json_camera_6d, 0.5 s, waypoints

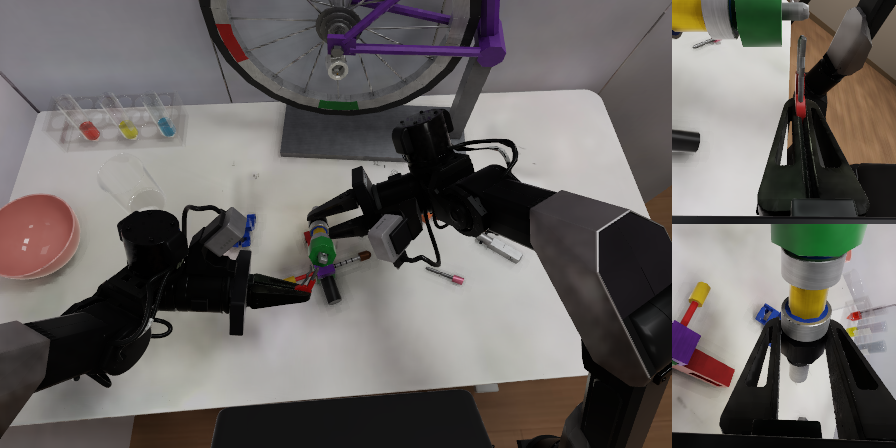R -20 1 584, -93 30 22, -37 -79 -49, 26. L -46 87 531, 98 8 16, 10 50 -86, 4. Camera 696, 0 -42 -91
{"right": {"position": [-0.020, 0.001, 0.584], "rotation": [-0.030, 0.538, -0.842, -0.374, -0.788, -0.490], "gripper": 0.026}, "left": {"position": [-0.046, 0.087, 0.531], "rotation": [0.145, -0.862, -0.486, 0.097, 0.501, -0.860], "gripper": 0.004}}

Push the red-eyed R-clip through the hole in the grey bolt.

{"right": {"position": [-0.020, 0.000, 0.584], "rotation": [-0.030, 0.539, -0.842, -0.373, -0.787, -0.491], "gripper": 0.000}, "left": {"position": [-0.044, 0.083, 0.536], "rotation": [0.145, -0.867, -0.477, 0.108, 0.493, -0.863], "gripper": 0.000}}
